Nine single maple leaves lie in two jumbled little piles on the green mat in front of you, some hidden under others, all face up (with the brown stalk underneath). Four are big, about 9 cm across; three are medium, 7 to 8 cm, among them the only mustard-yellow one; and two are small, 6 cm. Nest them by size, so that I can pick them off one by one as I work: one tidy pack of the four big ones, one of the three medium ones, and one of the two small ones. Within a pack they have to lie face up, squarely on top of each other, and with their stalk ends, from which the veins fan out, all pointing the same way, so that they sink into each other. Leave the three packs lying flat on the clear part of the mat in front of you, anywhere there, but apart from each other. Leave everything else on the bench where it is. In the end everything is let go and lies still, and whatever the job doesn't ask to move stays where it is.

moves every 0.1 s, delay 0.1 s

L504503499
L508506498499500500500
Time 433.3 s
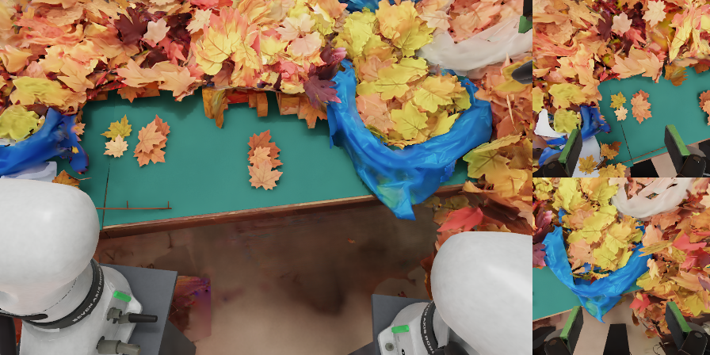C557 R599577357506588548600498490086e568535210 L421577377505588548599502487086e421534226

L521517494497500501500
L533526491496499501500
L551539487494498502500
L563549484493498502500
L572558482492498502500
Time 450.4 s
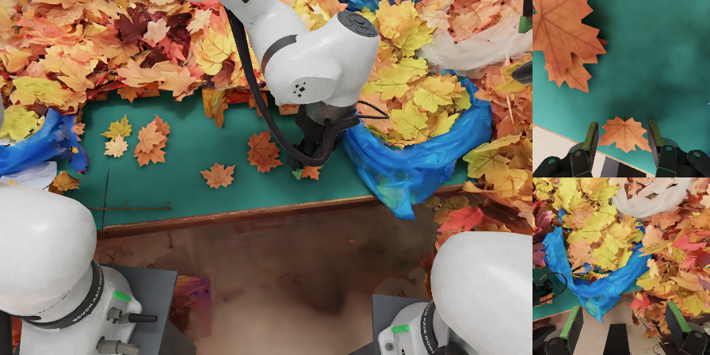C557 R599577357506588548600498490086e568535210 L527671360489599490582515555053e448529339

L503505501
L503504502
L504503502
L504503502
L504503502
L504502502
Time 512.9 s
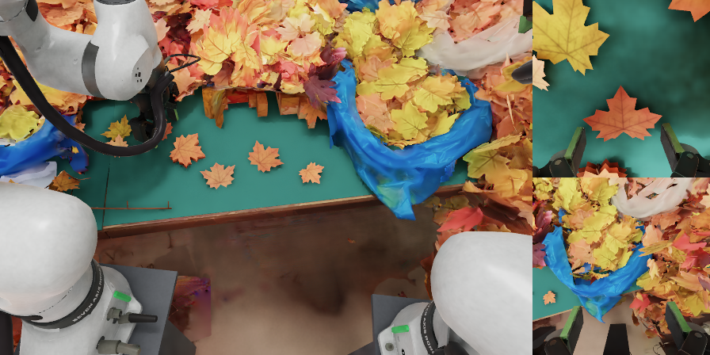C557 R599577357506588548600498490086e568535210 L444675387500600499543501590074e431516325

L500500500500500500478
L500490500500500500483
L500481500500500500484
L499463499500500500484
L497446496500500500485
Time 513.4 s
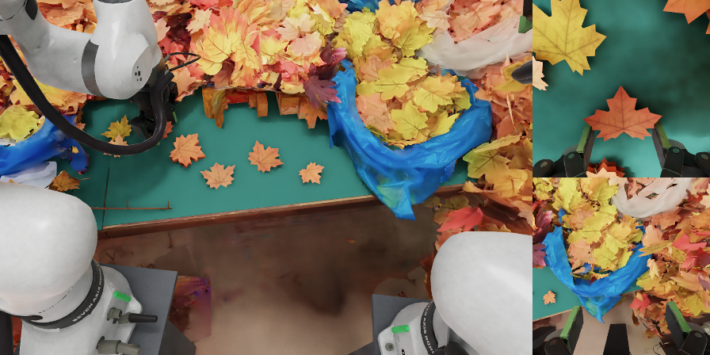C557 R599577357506588548600498490086e568535210 L444673388500600500543500590062e430515323

L496443489499502500490
L495446482499503500490
L510462462498516500490
L526478443498527500490
L548494428497539500490
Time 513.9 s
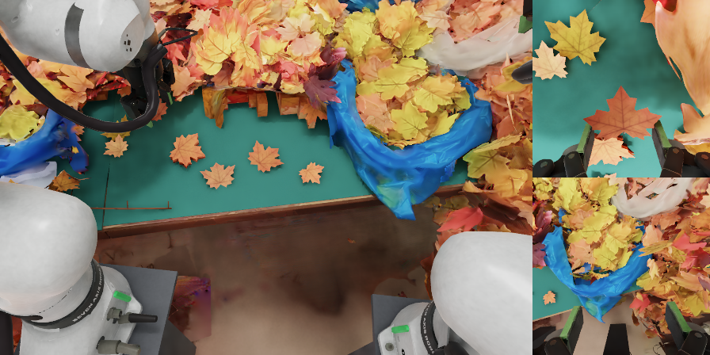C557 R599577357506588548600498490086e568535210 L444658387499600501549499587062e429510308

L562504421497546500490
L569516423497550500490
L571525428498551499490
L560526446498543499490
L550525462498534499490
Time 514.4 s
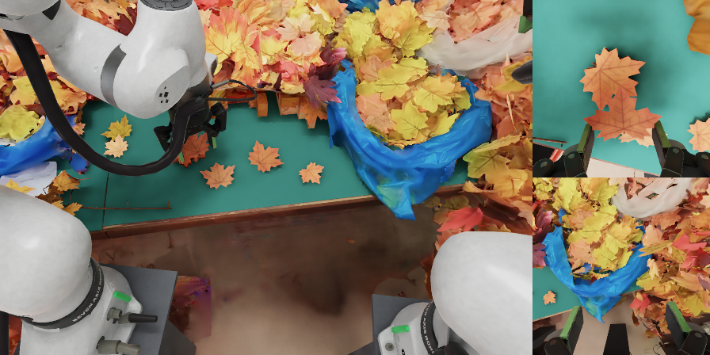C557 R599577357506588548600498490086e568535210 L470662362498600499589502545062e433508300

L529522480498520499490
L513519492499511500490
L502516497499506500490
L498513498499503500490
L496509499
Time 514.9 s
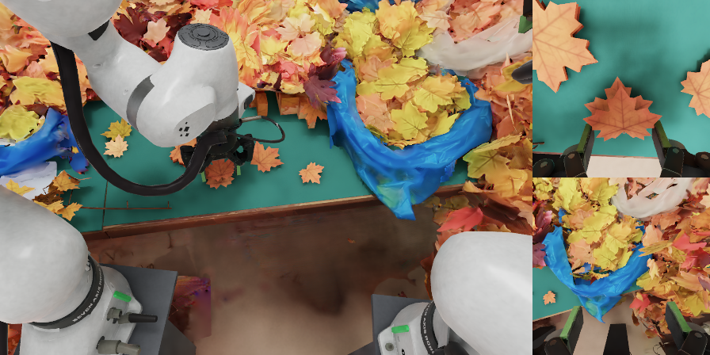C557 R599577357506588548600498490086e568535210 L480668354498600499597502523062e438510305

L496505500
L497503501
L497502501
L497502501
L497502501
L497502501
